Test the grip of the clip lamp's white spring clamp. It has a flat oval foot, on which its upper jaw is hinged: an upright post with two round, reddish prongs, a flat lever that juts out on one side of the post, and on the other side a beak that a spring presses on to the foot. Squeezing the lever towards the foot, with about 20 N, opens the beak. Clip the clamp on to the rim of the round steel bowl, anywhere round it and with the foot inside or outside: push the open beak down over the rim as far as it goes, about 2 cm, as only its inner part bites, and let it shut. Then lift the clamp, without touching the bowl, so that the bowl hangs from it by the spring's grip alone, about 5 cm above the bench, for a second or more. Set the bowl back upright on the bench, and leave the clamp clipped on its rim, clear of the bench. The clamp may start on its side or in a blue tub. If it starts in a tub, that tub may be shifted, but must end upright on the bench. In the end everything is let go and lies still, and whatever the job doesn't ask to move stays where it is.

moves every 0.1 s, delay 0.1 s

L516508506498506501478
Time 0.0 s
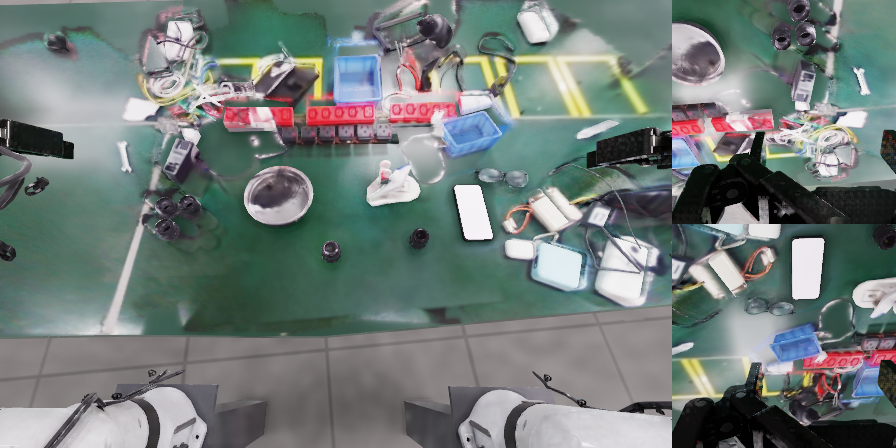C564 R596585318499590544400499501088e578536170 L405581321499588548400496504088e410537172

L532516511497512503478
L549524518496516504481
L553526520496518504491
L554526520495519504500
L553525521495519504500
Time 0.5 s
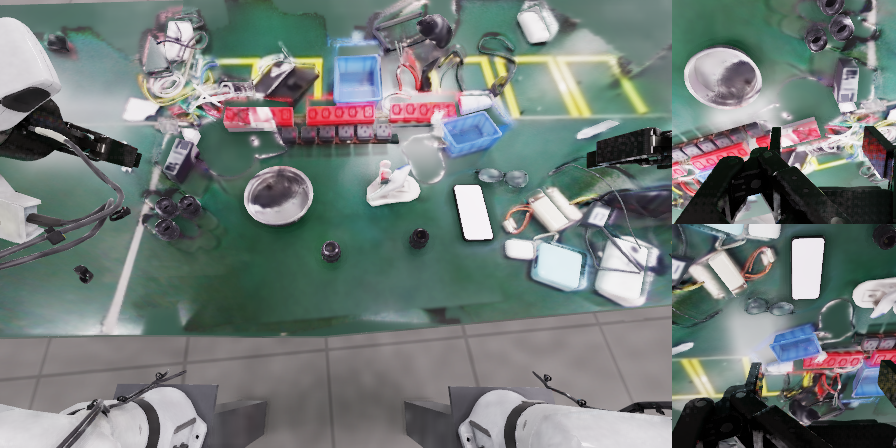C564 R596585318499590544400499501088e578536170 L428593328505591540407490535065e405527185

L553524521495518504500
L554525521495518504500
L554526521494519504500
L554526521494519505500
L554525521495519504500
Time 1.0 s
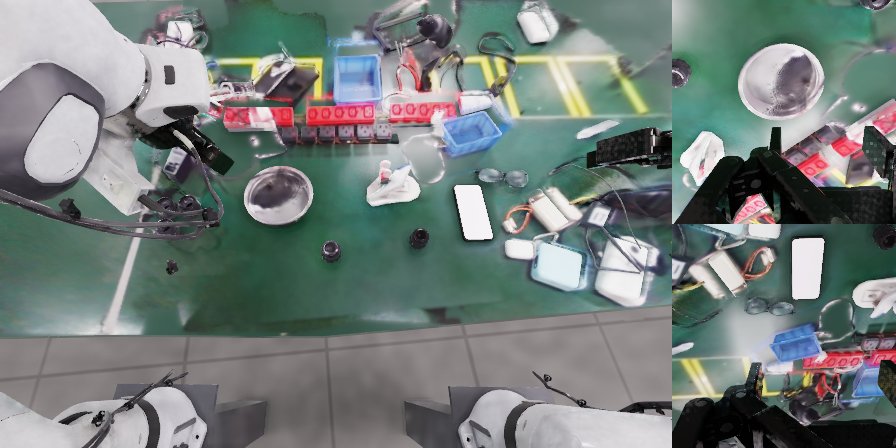C564 R596585318499590544400499501088e578536170 L457607338509596528426487566065e408514214

L554524520495519504500
L553525520495519504500
L553525521495518505500
L554525521494518504500
L554525520494519504500
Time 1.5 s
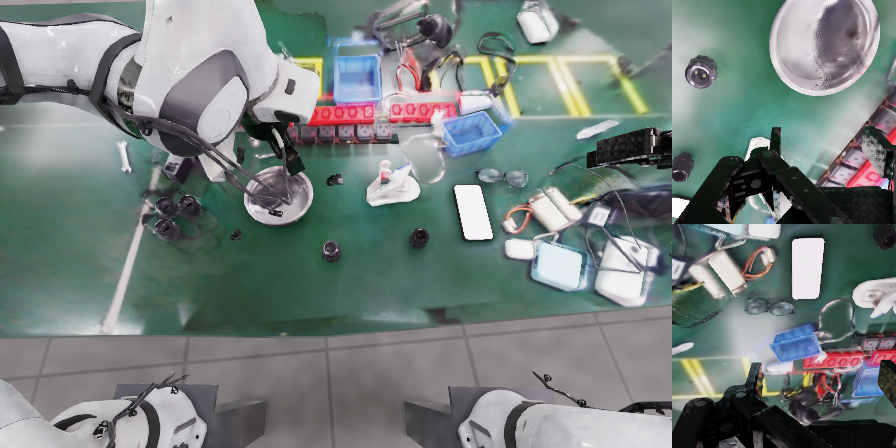C564 R596585318499590544400499501088e578536170 L485621348508598516456489589065e423512243

L554523521494518504500
L555523520495518505500
L556521521495517505500
L555520521495517505500
L550517520495515504500
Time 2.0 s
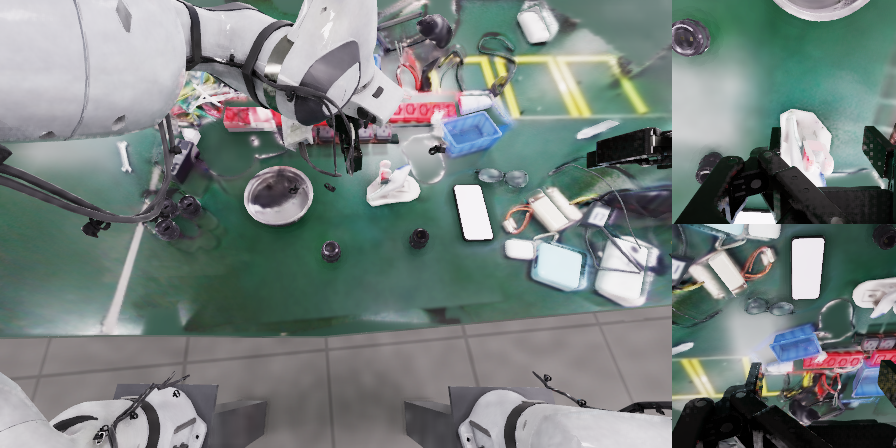C564 R596585318499590544400499501088e578536170 L514633358504600505490495599065e443522266

L546515519496513504500
L534511515497511503500
L526508510498508503500
L511503505499503501500
L503500502
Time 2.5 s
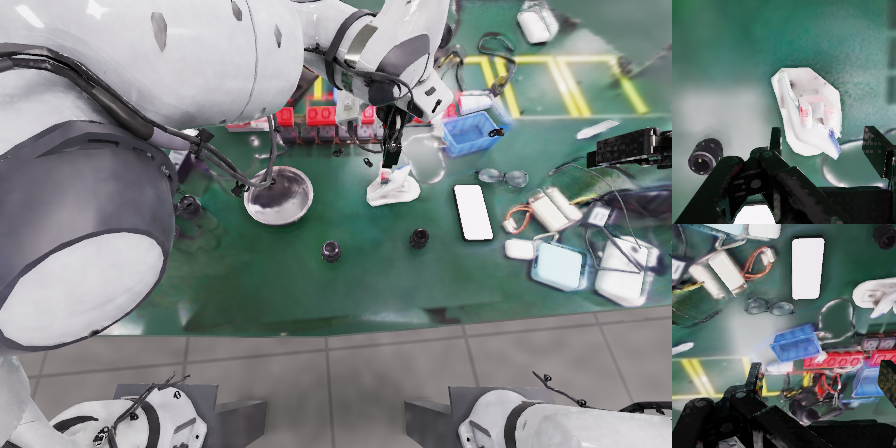C564 R596585318499590544400499501088e578536170 L531639365500600500507500600065e454535279

hold
hold
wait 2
L500509500
L501517502500499500500
L502528504500498500500
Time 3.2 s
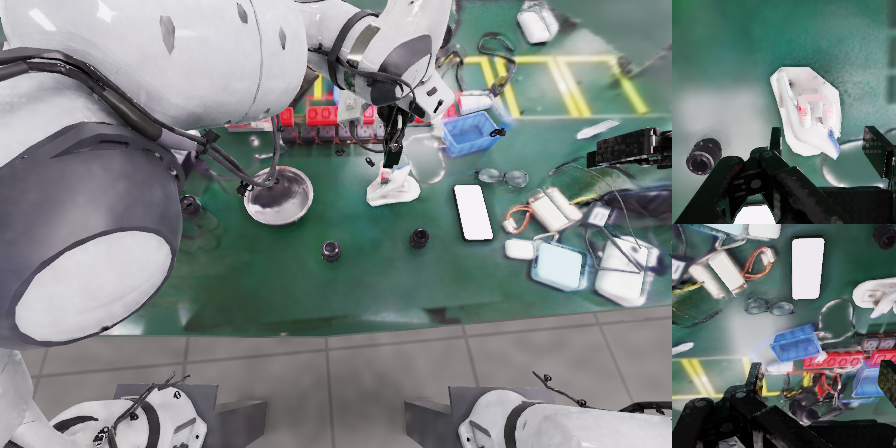C564 R596585318499590544400499501088e578536170 L531642364500600500506500600065e455537280

L502531505
L502528504
L501524503
L500518502
L500514501
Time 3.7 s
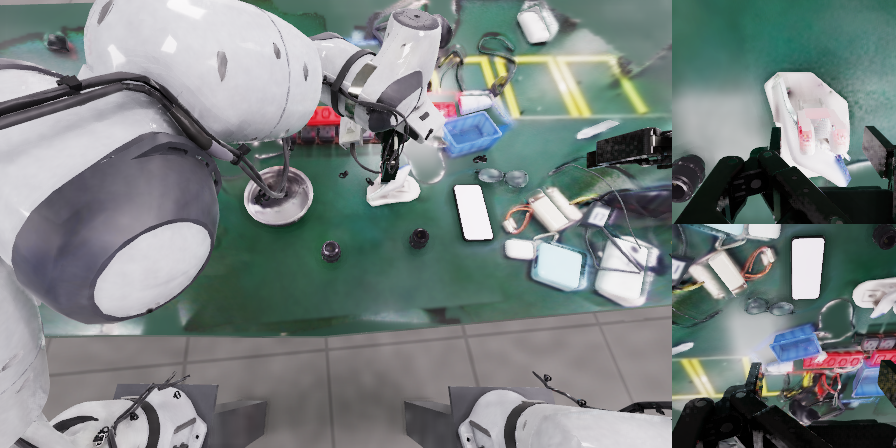C564 R596585318499590544400499501088e578536170 L531656365500600500504501600065e458542283

L500507501
L500502501
hold
hold
L500500501501499501460
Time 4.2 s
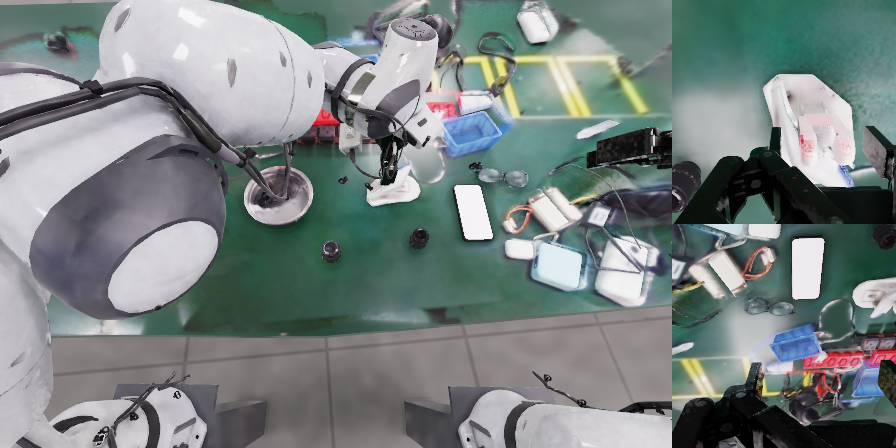C564 R596585318499590544400499501088e578536170 L531657365500600500504500600065e458543284

L500500501500499500460
L500501501500500500460
L500501501500500500460
L501501500500500500460
L501500500500500500464
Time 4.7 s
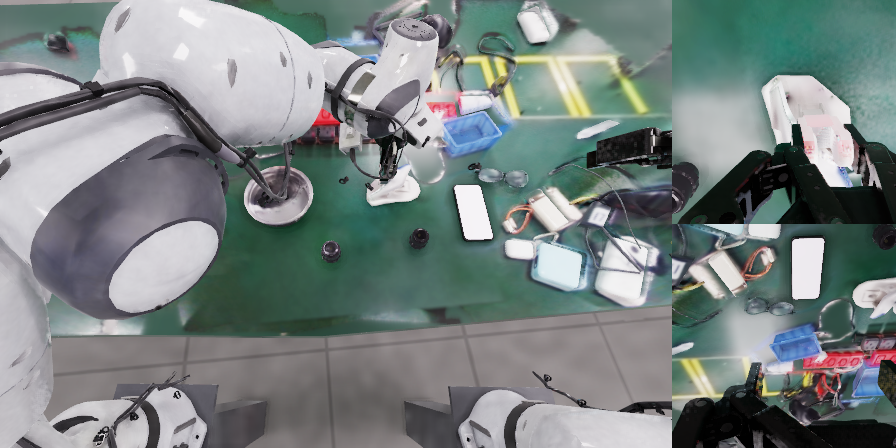C564 R596585318499590544400499501088e578536170 L531658366499600500504500600036e458543284

L500500500500500500464
L500500500500500500464
R485506510497498506500 L500482500
R470511520494497513500 L500464500
R456516532491495519500 L495444498500500499490
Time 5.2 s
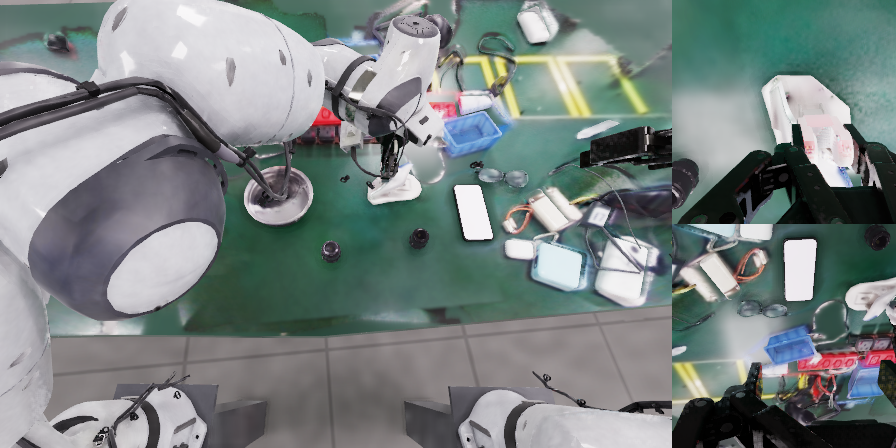C564 R589588321490591540401490499088e581531177 L532651366500600501504499600036e456540282

R453516536491495521500 L492440496500501497490
R451517535491495522500 L471457493501506488490
R451516535491495522500 L453473490502510480490
R451515535491494522500 L437486487503512475490
R451516536491494522500 L444488486503512476490
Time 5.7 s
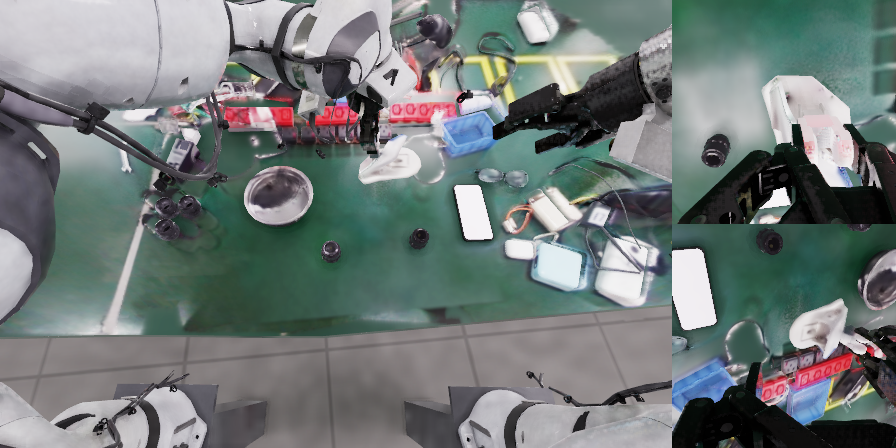C564 R563597338452585522413452496088e593515205 L514630364524597502515494599036e441524272

R473509521495497513500 L471493489502507485490
R473508522495497513500 L473494492502507486490
R460508524493496519500 L468491491503509483490
R448520536491494522500 L460490491502508482490
R450526540492495519500 L469492490501506488490
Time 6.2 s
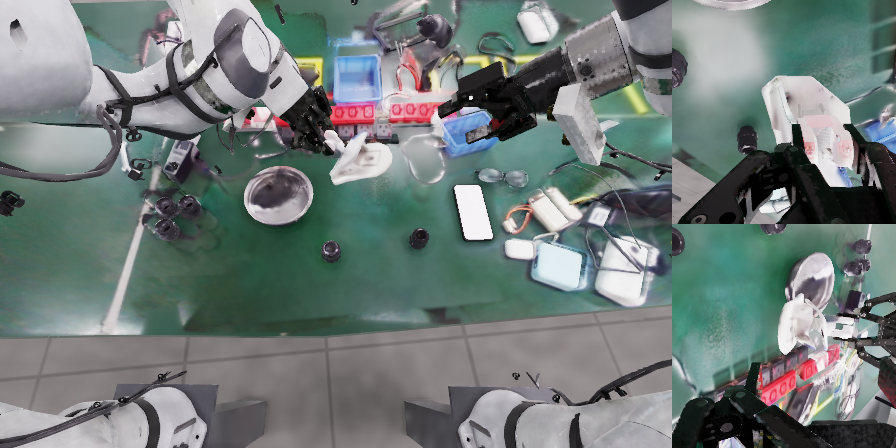C564 R543606352426567506433426499088e590511233 L494626360553585500526484595036e428516262

R453519523496497513500 L495495495501503495490
R460518511498499507500 L500499498
R468517502 L500500498
R476516503 L500499498
R491507503 L499500498
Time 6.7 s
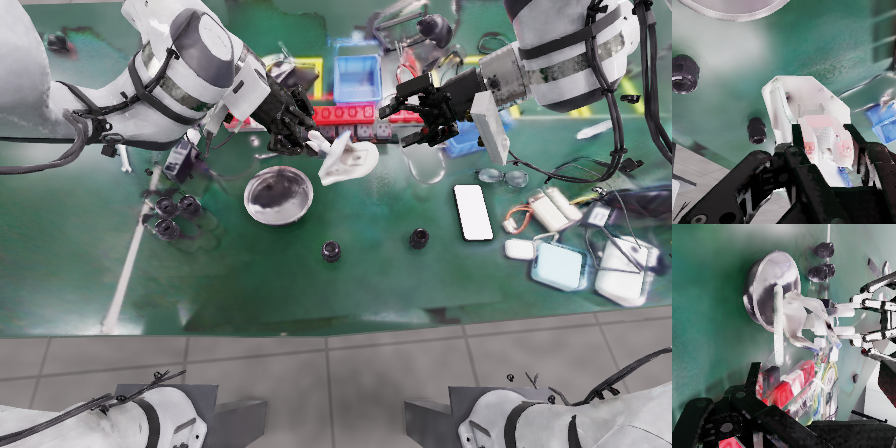C564 R523616358418558501442418502088e578514255 L493625359557582499528482594036e425515260

R497500501 L499500498
R501498501
hold
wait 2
R492505499
R485510498499500501500
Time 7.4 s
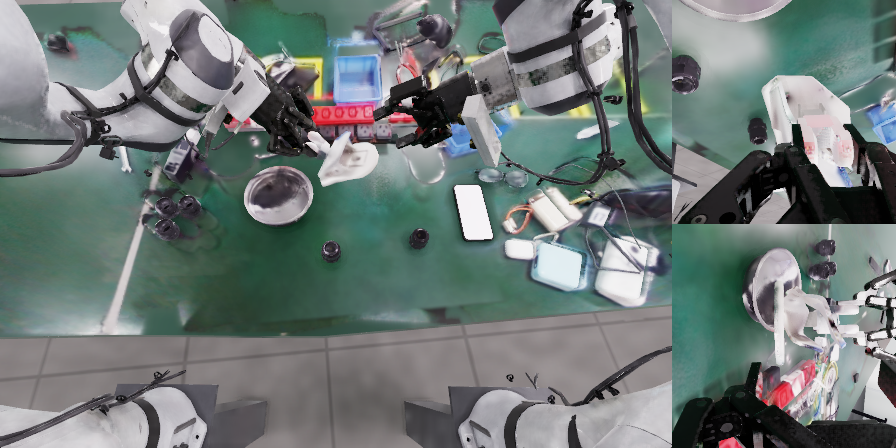C564 R522616358418557501443418501088e576514257 L493625359557582499528481594036e425515259

R478516499
R476518501
R477515502
R479514502
R486511502
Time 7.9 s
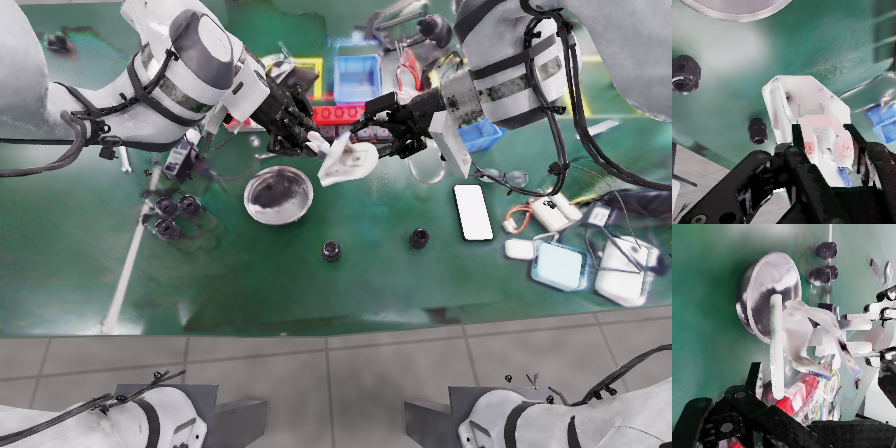C564 R510624357418557500443418502088e572516260 L493625359557582499528481594036e425515259

R489508502
R494503502
R498501502
hold
hold
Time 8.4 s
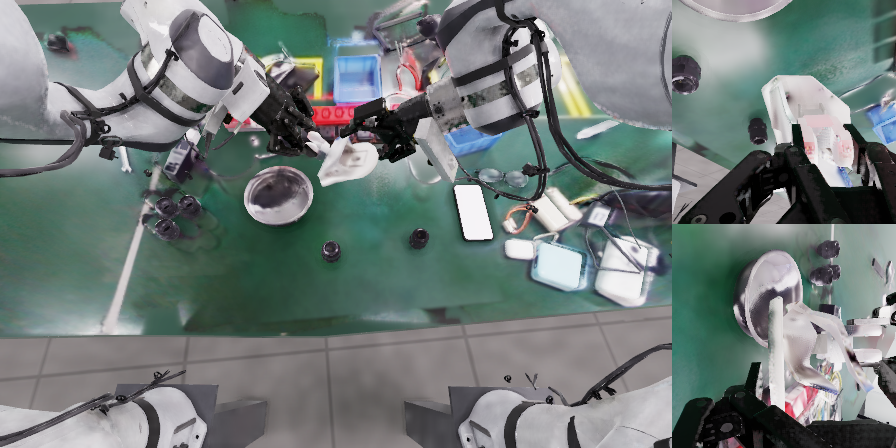C564 R508626358418557501443418502088e570517262 L493625359557582499528482594036e425515259

hold
R499501501500500500474
R499501501499500500474
R499500501500500500476
R499500500500500500486
R499499499500500500495
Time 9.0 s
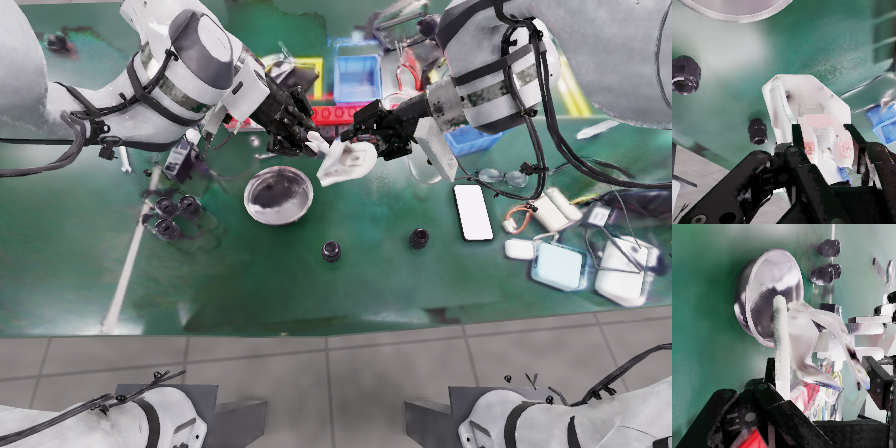C564 R508627358418557501443418502062e569517262 L492625359557582499528482594036e425515259

R500500499
hold
R499500499499500500460 L501499500500500499530
R499500500500500500460 L500498500500500499530
R499500500500500500460 L492486501500500499530
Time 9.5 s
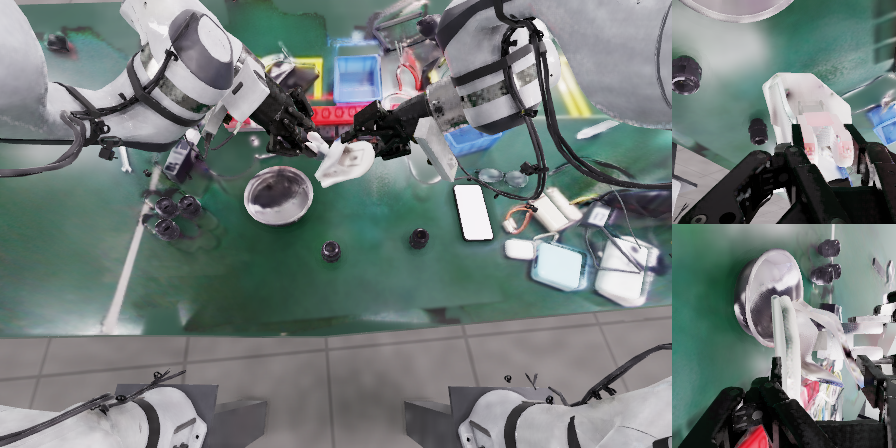C564 R507627358418557500443418503049e569517262 L493624359557582499528481594043e425514258

R501500501500500500460 L482475500500500500522
R491501499500500492460 L469465500499501501513
R480502497500499483460 L465463499
R466502496501500474460 L462466500
R464504495501500472490 L461469500
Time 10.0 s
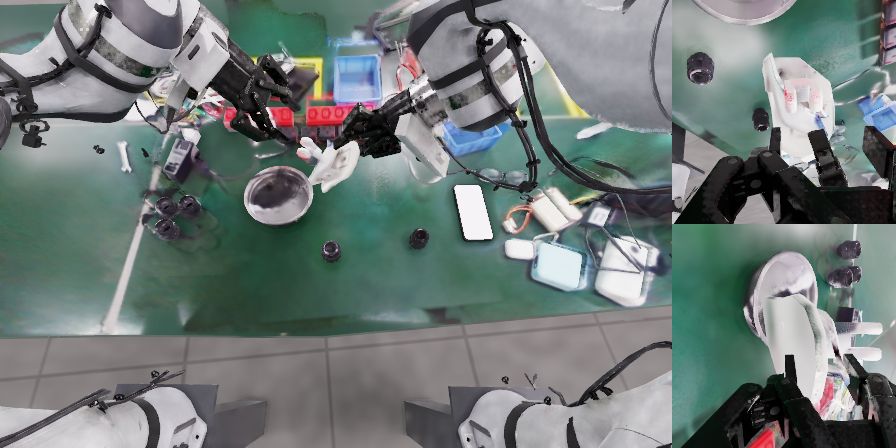C564 R499627357432573500427432502041e566517260 L479607359557582499528481594066e422512250

R470513497500500474490 L463473499
R474518498500500476490 L466475500
R482518502500500481490 L475482500
R485512501500501486490 L481487500
R495504502500500494490 L491495500
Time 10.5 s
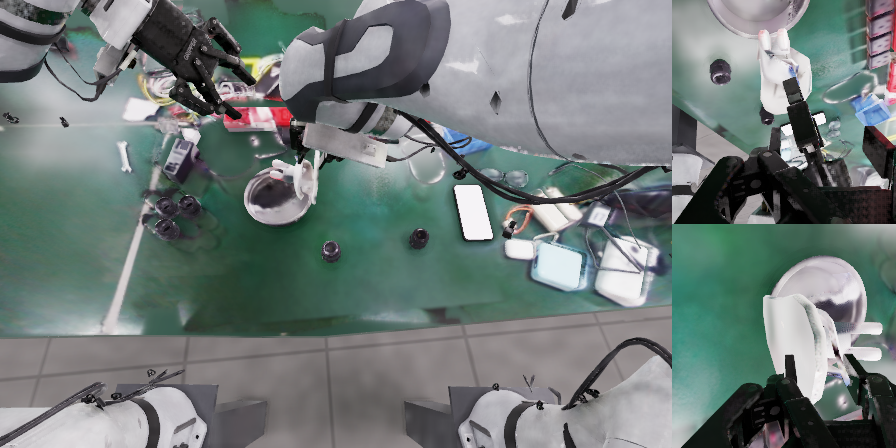C564 R486634355464593500407464502040e557519259 L464595359557582499528482594066e419510244

R501501502 L496499500
R502500501 L499502500
L498502500
L498502500
hold
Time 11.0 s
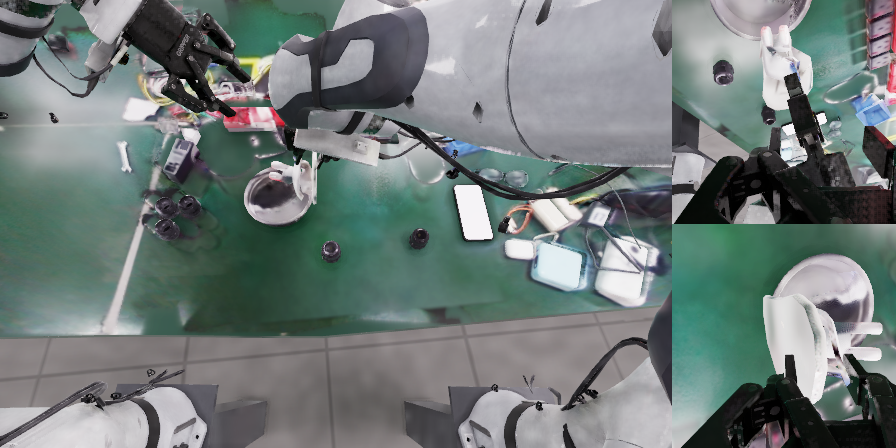C564 R486635355465594500406465501040e555520260 L463595359557582499528482594066e419510244

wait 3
R500503500
R499505501
R498506502499500499490
R498507502
R497507502
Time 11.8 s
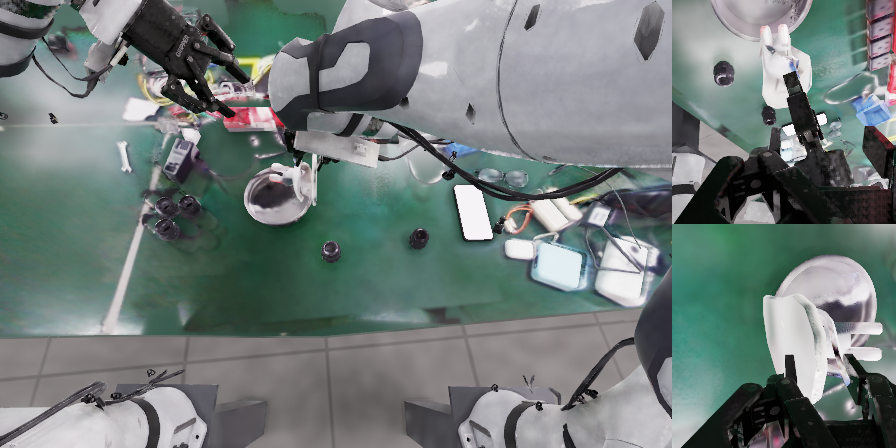C564 R486637355466594499406466501040e554521261 L463595359557582499529482594066e419510244

R498506502
R498506502
R499507502
R499506502
R499506502
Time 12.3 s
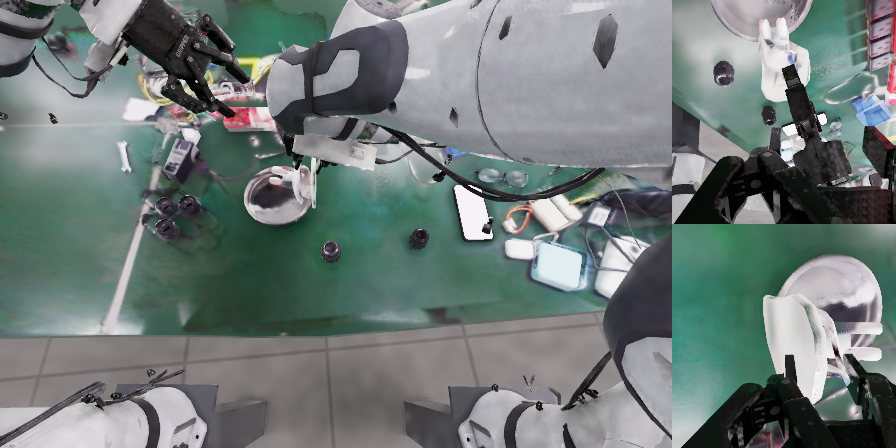C564 R486640355466594499406466502040e553522262 L463595359557582499529482594066e419510244

R498507501
R499507501
R499507501
R499506501
R499506501
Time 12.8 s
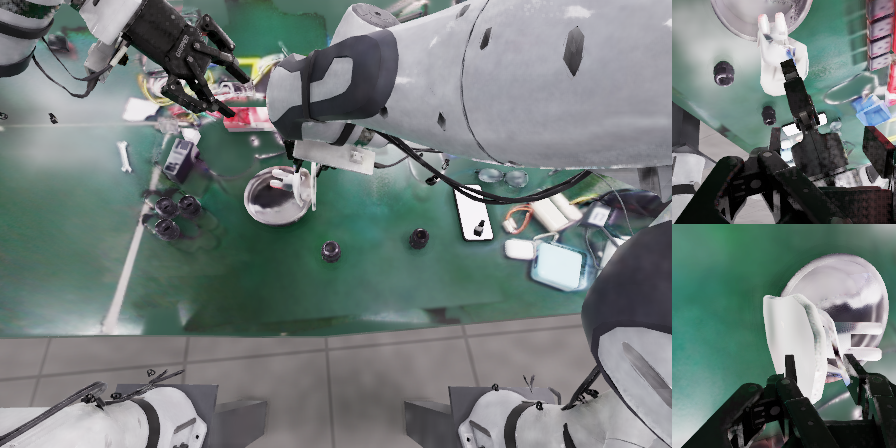C564 R485643355466594499406466502040e552523263 L463595359557582499529482594066e419510244

R499507502
R499508501
R499506501
R499507501
R499507501
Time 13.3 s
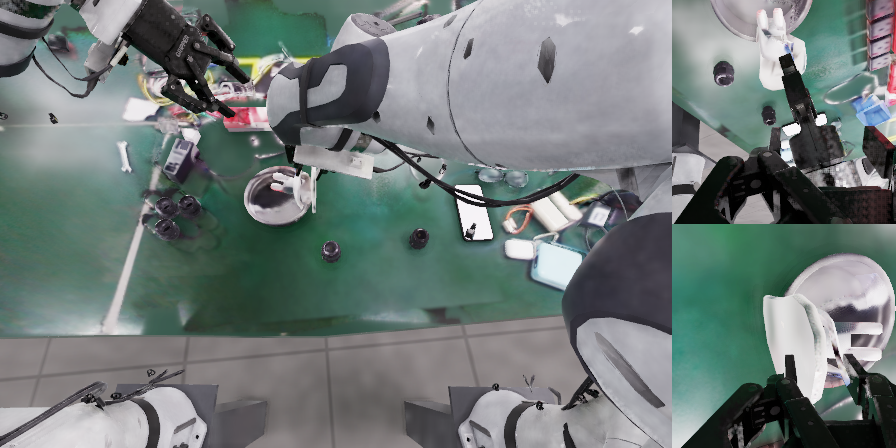C564 R485646355466594499406466502040e551524264 L463595359557582499529482594066e419510244

R499507501
R499507501
R498509501
R500500500
hold
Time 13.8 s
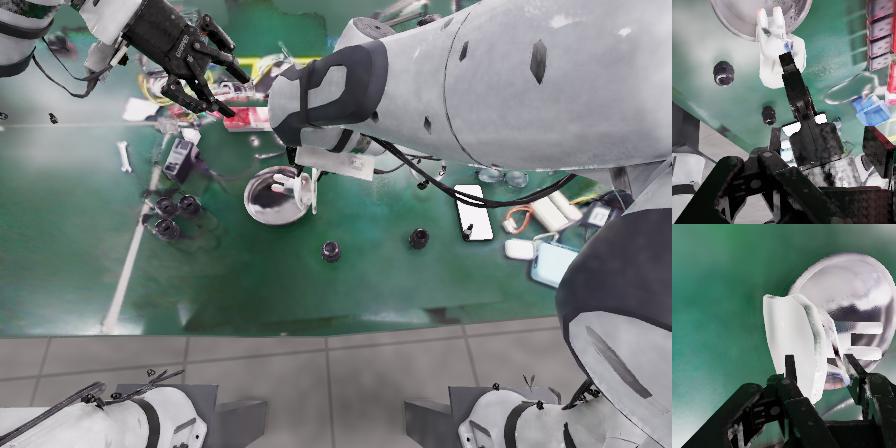C564 R485647355466594499406466502040e551524264 L463595359557582499529482594066e419510244

hold
hold
R500502500500500500534
R500505500500500500534
R500504500500500500534
R499504499500500500526
